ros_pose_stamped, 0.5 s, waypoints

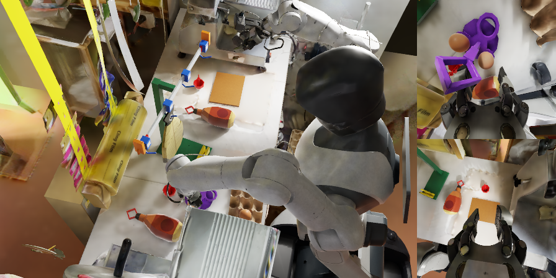R 432 -457 232, 74 19 -65, 25 -97 0, 37. L 434 163 86, -4 -14 -99, -82 58 -5, 51. Camera 239 700 1335, 14 -53 -84, -97 -26 1
right_pose: {position: {x: 0.4321, y: -0.4570, z: 0.2317}, orientation: {x: -0.900, y: -0.117, z: -0.416, w: 0.053}}
right_gripper: {position: 0.0373}
left_pose: {position: {x: 0.4336, y: 0.1626, z: 0.0863}, orientation: {x: 0.458, y: -0.886, z: 0.052, w: 0.049}}
left_gripper: {position: 0.0514}

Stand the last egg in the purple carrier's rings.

right_pose: {position: {x: 0.4320, y: -0.4569, z: 0.2316}, orientation: {x: -0.900, y: -0.117, z: -0.416, w: 0.053}}
right_gripper: {position: 0.0381}
left_pose: {position: {x: 0.4355, y: 0.1657, z: 0.1251}, orientation: {x: 0.458, y: -0.886, z: 0.053, w: 0.046}}
left_gripper: {position: 0.0523}
